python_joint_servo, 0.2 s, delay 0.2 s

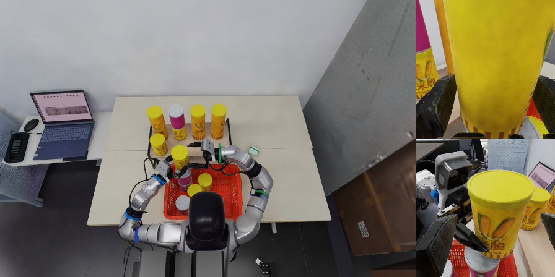R joints -87 -45 31 0 78 48 33, 288 70 326, 5 98 -20, 100 -5 0, 80. L joints -16 66 19 -39 -85 36 -6, 295 106 272, 72 -69 -2, -69 -72 0, 67. Camera -129 11 1174, 50 -2 -86, -3 -100 1
right.servo_j([-1.522, -0.787, 0.546, -0.006, 1.368, 0.838, 0.584])
right.gripper.move(0.080)
left.servo_j([-0.277, 1.144, 0.339, -0.674, -1.492, 0.631, -0.108])
left.gripper.move(0.067)

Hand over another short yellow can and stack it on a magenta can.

right.servo_j([-1.569, -0.646, 0.600, 0.058, 1.340, 0.820, 0.488])
right.gripper.move(0.078)
left.gripper.move(0.054)
